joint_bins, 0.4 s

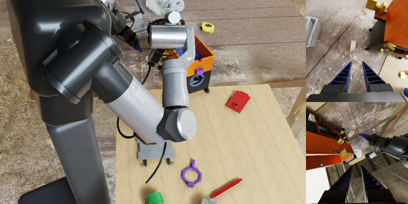R joints -39 -27 34 -123 -48 63 114, 360 119 264, 28 77 -57, -74 55 39, 28. L joints -27 84 -59 -135 18 54 -8, 334 268 97, 57 -6 -82, 16 -97 18, 36. Camera -108 -718 895, 32 61 -73, 89 -46 0

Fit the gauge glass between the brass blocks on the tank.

128 128 128 128 128 128 128 70 94 123 122 143 222 149 167 90
